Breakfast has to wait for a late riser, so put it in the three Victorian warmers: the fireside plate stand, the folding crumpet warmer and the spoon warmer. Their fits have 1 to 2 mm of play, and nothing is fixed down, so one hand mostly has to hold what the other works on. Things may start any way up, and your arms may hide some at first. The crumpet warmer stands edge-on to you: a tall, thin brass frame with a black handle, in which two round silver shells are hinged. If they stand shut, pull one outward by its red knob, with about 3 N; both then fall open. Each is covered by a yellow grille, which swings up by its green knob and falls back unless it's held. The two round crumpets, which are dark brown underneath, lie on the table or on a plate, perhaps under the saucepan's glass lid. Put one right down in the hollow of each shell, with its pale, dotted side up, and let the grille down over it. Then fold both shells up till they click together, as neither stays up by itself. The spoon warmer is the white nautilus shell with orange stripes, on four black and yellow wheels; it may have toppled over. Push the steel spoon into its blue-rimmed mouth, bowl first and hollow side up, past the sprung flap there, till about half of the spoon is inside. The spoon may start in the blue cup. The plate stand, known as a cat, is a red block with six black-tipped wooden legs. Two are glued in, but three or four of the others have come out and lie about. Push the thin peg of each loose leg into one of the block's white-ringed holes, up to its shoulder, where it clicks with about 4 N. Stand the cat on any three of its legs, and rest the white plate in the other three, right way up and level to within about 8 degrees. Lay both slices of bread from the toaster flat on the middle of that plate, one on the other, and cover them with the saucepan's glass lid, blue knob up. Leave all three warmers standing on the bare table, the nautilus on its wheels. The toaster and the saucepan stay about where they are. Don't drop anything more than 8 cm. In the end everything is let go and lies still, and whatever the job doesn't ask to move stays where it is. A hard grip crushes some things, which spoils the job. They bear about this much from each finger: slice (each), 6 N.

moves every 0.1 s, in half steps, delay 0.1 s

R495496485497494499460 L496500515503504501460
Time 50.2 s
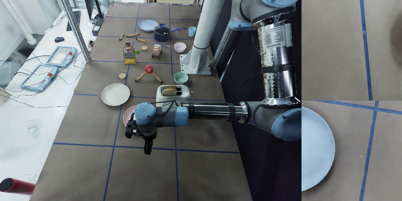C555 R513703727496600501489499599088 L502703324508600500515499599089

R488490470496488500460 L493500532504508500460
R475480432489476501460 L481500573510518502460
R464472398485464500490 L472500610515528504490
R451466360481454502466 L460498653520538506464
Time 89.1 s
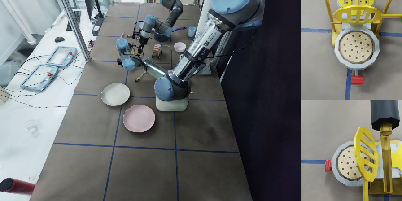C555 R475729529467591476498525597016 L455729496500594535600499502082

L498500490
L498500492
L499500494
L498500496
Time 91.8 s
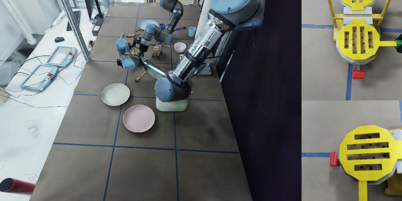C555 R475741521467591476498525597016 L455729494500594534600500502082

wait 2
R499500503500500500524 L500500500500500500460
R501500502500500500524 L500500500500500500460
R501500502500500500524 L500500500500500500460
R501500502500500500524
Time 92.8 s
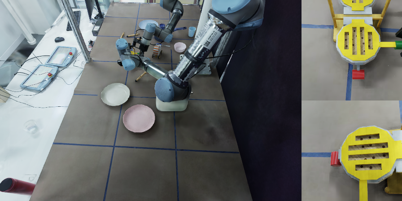C555 R476739521467591476498525597040 L455729494500594534600500502042

R518370534503478501500
R509338542503462503500
R491320561504442505500
R476312577503428505500
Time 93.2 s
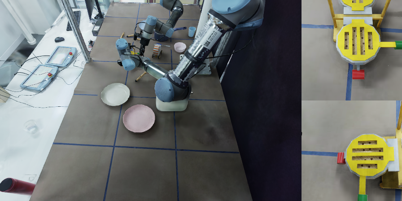C555 R478723525469591474488524596040 L455729494500594534600500502042

R462324604502416510500
R451336626501408511500
R438372652497400517500
R430404671496394520500
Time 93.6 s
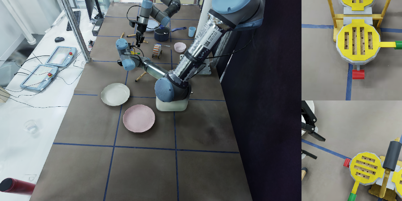C555 R473702538477591465455522586040 L455729494500594534600500502042

R423456681491392524500
R422500688488392527500
R425556680487396528500
R431596671486400531500
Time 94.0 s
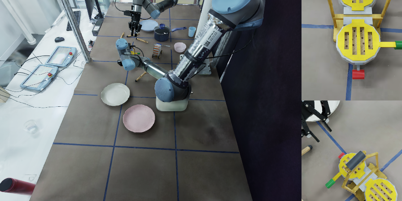C555 R464698558487587453420519557040 L455729494500594534600500502042

R441634649484408532500
R450660631483414530500
R462670604482426528500
R472674581483436525500
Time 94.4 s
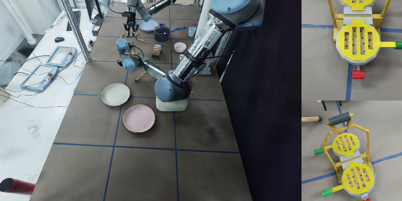C555 R457714575496583444403510521040 L455729494500594534600500502042

R481644555486450522500
R489618538489462518500
R497580521492476512500
R500550509496486506500
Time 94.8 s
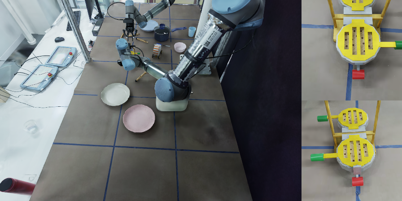C555 R454731582501579439400502501040 L455729494500594534600500502042

R502528504499492503500
R502514499
R501508497
R501504497
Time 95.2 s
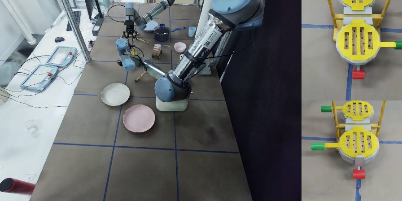C555 R454734583501579439400500498040 L455729494500594534600500502042

hold
hold
hold
hold
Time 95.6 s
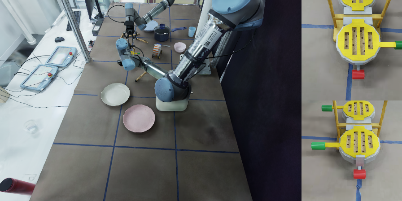C555 R454734583502579439400501498040 L455729494500594534600500502042

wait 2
R500506487 L501510511
R501512473 L501520522
R502524442 L500542548
R502536418 L501560568
R501542407 L500570577
R502548404 L500576577
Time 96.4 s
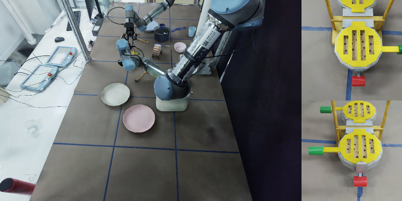C555 R454737575502579439400501498040 L455734500500594534600499502042

R501546420 L501568564
R501542436 L500562548
R501536453 L501550535
R501532464 L500540524
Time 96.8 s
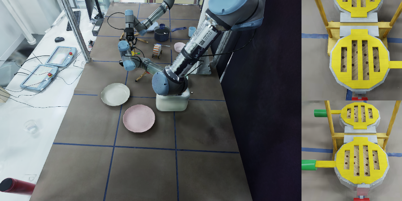C555 R454743566502579439400501498040 L455742507500594534600499502042

R501528473 L499534518
R501526478 L500530515
R500518485 L501522511
R499512489 L499516507
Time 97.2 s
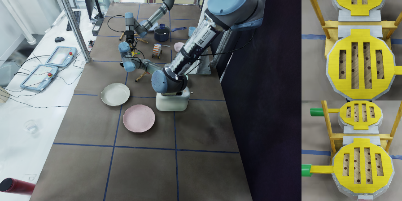C555 R455746563502579439400501498040 L455746509500594534600499502042

R499506494 L500508504
R500502496 L499504503
R499500498
hold
